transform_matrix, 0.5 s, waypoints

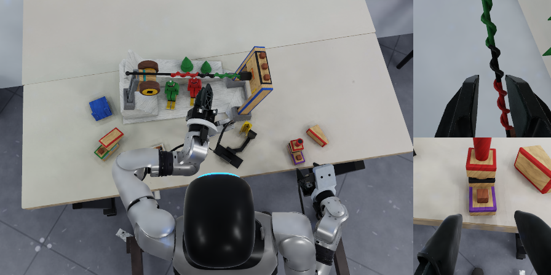R 179 -253 39, 85 19 -50, 22 -98 0, 47. L 361 23 192, 98 -19 -1, 8 46 -88, 24. Camera -32 36 1013, 31 -1 -95, -4 -100 0
right matrix: 0.486 0.221 0.845 0.179 0.108 -0.975 0.193 -0.253 0.867 -0.002 -0.498 0.039; gripper: 0.047
left matrix: -0.174 0.085 0.981 0.361 -0.867 0.459 -0.193 0.023 -0.467 -0.884 -0.006 0.192; gripper: 0.024

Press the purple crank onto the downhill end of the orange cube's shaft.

right matrix: 0.490 0.228 0.842 0.176 0.106 -0.974 0.202 -0.249 0.866 -0.010 -0.501 0.038; gripper: 0.049
left matrix: -0.173 0.085 0.981 0.361 -0.867 0.460 -0.193 0.023 -0.467 -0.884 -0.006 0.192; gripper: 0.025
